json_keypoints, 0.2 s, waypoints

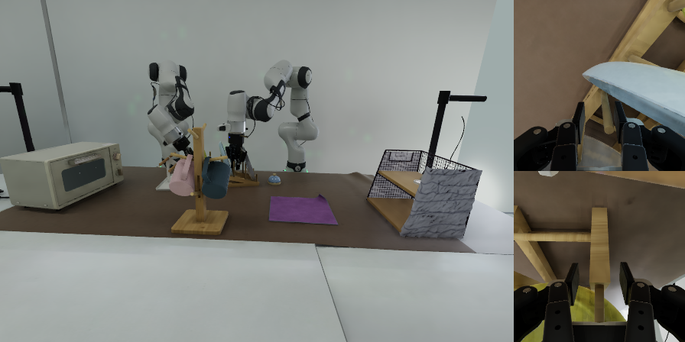R 365 -124 85, -15 55 -82, -97 -25 0, 43. L 431 73 102, -2 -3 -100, -71 -71 3, 33. Camera 1608 226 425, -96 -4 -28, -5 100 2
{"right": {"points": [382.7, -189.8, 183.7, 395.7, -115.6, 85.1, 334.5, -131.6, 85.2]}, "left": {"points": [433.4, 76.1, 222.2, 412.5, 53.8, 103.2, 450.3, 91.5, 101.4]}}

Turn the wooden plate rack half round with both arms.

{"right": {"points": [383.9, -190.8, 185.2, 402.3, -115.6, 86.6, 331.7, -133.4, 86.7]}, "left": {"points": [429.6, 70.0, 222.1, 406.9, 46.9, 103.3, 446.2, 85.2, 101.1]}}
